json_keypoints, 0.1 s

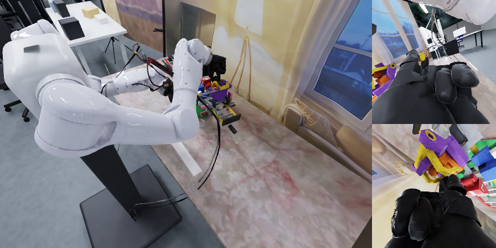R 599 -32 267, 2 7 -100, -97 23 -1, 9, tips -7 -140 175, -8 -162 177, -18 -134 104, -4 -136 98, 14 -135 95. L 433 -76 264, 59 -63 51, -15 -70 -70, 13, tips 16 142 190, 14 166 179, 1 131 108, 14 131 99, 30 132 94. Camera 39 -550 773, 39 54 -75, 81 -59 0
{"right": {"points": [595.8, -39.7, 386.4, 612.4, -35.1, 266.8, 584.6, -28.6, 266.6], "thumb": [-7.3, -139.9, 174.9], "index": [-8.2, -162.2, 177.1], "middle": [-17.8, -134.1, 104.2], "ring": [-4.1, -136.1, 98.0], "little": [13.5, -134.6, 95.1]}, "left": {"points": [362.6, -0.8, 202.5, 430.5, -88.0, 252.3, 435.4, -64.5, 275.5], "thumb": [16.5, 142.3, 190.5], "index": [13.7, 166.4, 179.3], "middle": [0.9, 130.6, 108.2], "ring": [14.0, 130.7, 98.6], "little": [30.2, 131.7, 94.0]}}

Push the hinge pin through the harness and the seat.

{"right": {"points": [595.9, -39.5, 386.2, 608.2, -34.0, 266.5, 588.8, -29.5, 266.4], "thumb": [-7.8, -140.2, 174.8], "index": [-8.5, -162.8, 177.5], "little": [13.6, -134.6, 95.3]}, "left": {"points": [365.6, 0.3, 204.9, 434.2, -82.6, 259.0, 437.1, -68.5, 273.1], "thumb": [16.3, 142.3, 190.5], "index": [13.6, 166.5, 179.4]}}
